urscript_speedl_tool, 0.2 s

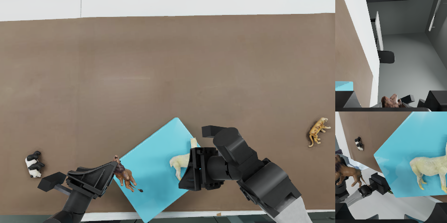R 48 606 -115, -70 71 -10, 72 70 -3, 44. L -147 596 -61, 44 -2 90, 4 -100 -4, 33. Camera 865, -1 99 14, 100 1 0

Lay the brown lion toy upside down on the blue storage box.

speedl(in_tool([-0.016, -0.008, -0.006, -0.01, -0.07, 0.43]), a=5) # right
rq_move(105) # right
speedl(in_tool([-0.147, -0.004, 0.014, -0.31, 0.07, -0.27]), a=5) # left
rq_move(255) # left
